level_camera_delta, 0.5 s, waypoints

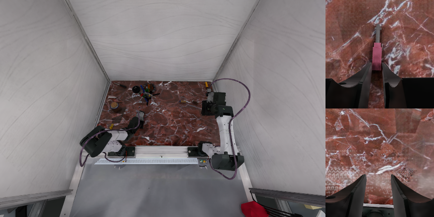R 318 742 416, -4 81 59, 100 1 5, 36. L -161 940 431, 29 51 81, 94 0 -34, 13. Camera 964, 1 86 51, 100 -1 0

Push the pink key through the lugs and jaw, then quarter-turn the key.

R430510530521477512501 L504478506502500498487
